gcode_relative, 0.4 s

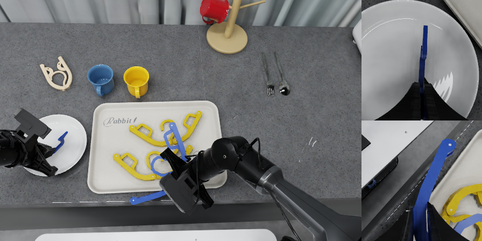R 168 -35 69, -12 54 -84, 72 63 30, 12. L 279 279 60, 39 -25 -89, -60 -80 -3, 5. Camera 12 -16 745, 45 -7 -89, -5 -100 6

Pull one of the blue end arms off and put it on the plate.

T1 G91 G1 X0.0 Y0.0 Z0.0 A0.0 B0.0 C0.0 S0.0
T2 G91 G1 X4.0 Y10.4 Z-0.1 A10.4 B-7.6 C-2.4 S0.0
